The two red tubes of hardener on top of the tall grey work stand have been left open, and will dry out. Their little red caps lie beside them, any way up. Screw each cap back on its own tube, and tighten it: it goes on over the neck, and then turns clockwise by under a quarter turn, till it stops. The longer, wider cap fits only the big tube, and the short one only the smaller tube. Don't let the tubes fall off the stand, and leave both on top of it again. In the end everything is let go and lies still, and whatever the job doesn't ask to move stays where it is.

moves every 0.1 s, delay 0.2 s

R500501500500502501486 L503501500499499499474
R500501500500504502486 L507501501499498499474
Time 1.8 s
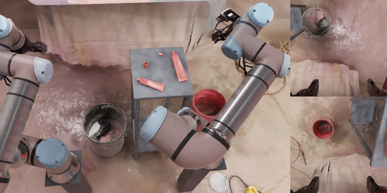C558 R599706456496588548400499493088 L394708436496589546400499493088

R501505501499513507473 L524505503495493495460
R502509501498522512473 L541508506492488492460
R504514501497535519486 L564512510487480487461
R505519502496545525487 L583516512483474483474
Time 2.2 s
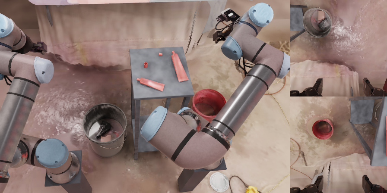C558 R599707456496588548400496500074 L397709436497590544401501489062

R506522502495552529500 L597519514480470480485
R507523503495557531500 L606520515478467479489
R507524503494559533500 L611521515477466478500
R507525503494561533500 L613521515477465478500
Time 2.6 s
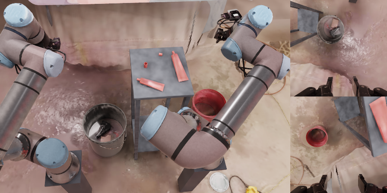C558 R600711456496588547410476537061 L417713439502595530406513467036

R507525503494561534500 L614522515476465477500
R507525503494561534500 L614522515476465477500
R506523502495557531500 L615521516476465477500
R506521502495552528500 L615521516476465477500
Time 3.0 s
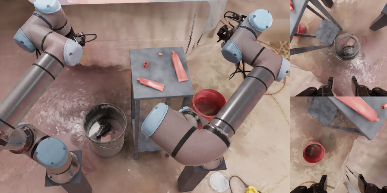C558 R602717457494589545449459575061 L444719443514598513423519439036

R505516502496539521500 L616520517477465477500
R503512501497528516500 L616520517477465477500
R502507501499517510500 L615520517477466477500
R501504500499510506500 L614520517477466477500
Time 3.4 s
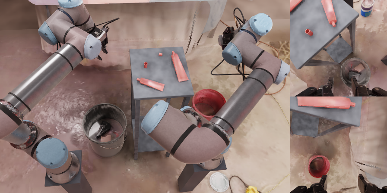C558 R603721457493589545492455589061 L471724446531595501449517416036

R501502500500505503500 L603522515479469479500
L592526513480473481500
L569527509485480486500
L548528506489486490500
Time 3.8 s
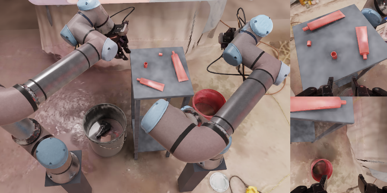C558 R604722457492589545501455589061 L498729450549587495477508403036

L529522503494492494500
L516516501497495497500
L508510500498498498500
L504506500
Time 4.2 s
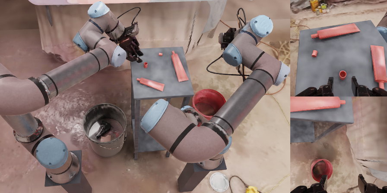C558 R604722457492589545502455589061 L509735452556583494488501401036

L502503499
L501502500
L501501500
hold
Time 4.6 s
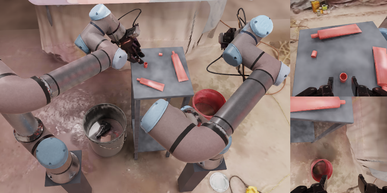C558 R604722457492589545502455589061 L510736451557582493489500401036

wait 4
L501502499
L503506497
L509516496
L515526494
L516527495
L515525496
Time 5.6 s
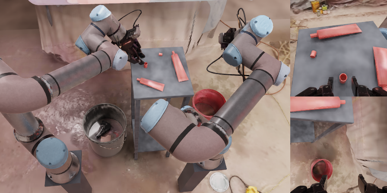C558 R604722457492589545501455589061 L511739451557582493489500401036

L510517497501499500464
L506511498501499500464
L503506498500500500464
L502503499
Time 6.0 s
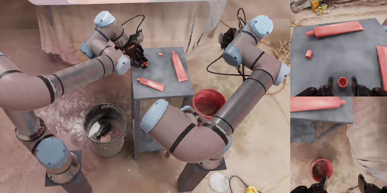C558 R604722457492589545501455589061 L514744450557582494489500401036

L501502499500500501477
L501501499500500501484
L501499499500500501484
L500497500500500501484
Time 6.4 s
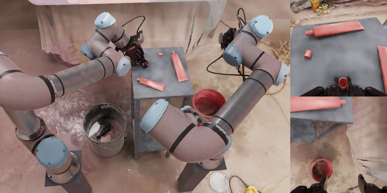C558 R604722457492589545501455589061 L515744450557582494489500401017

L500494500500500504490
L499490500500500507490
L499490500502500518490
L499491500503500528490
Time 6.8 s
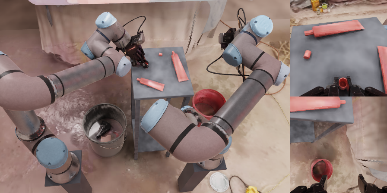C558 R604722457492589545501455589061 L515744450555583494489500401017

L498493500504500540490
L497495500505500549490
L497497500505500555490
L496496500506501559490
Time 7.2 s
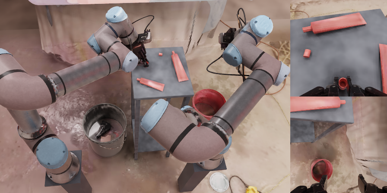C558 R604722457492589545502455589061 L515743450533594496490499401017

L496495500506501560490
L496494500507501561490
L497494500506501558490
L497494500506502555490
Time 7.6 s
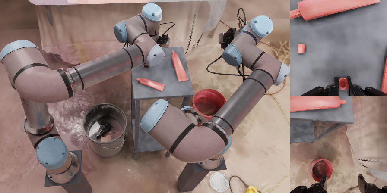C558 R604722457492589545502455589061 L514743450484599500490499400017

L498496500505502544490
L499498500504501534490
L500502500503501522490
L500506501502501513490
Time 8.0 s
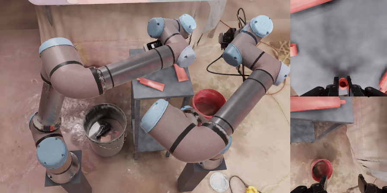C558 R604722457492589545502455589061 L514743450444583505490499401017

L500506501501500506490
L500505501
L500503500
hold
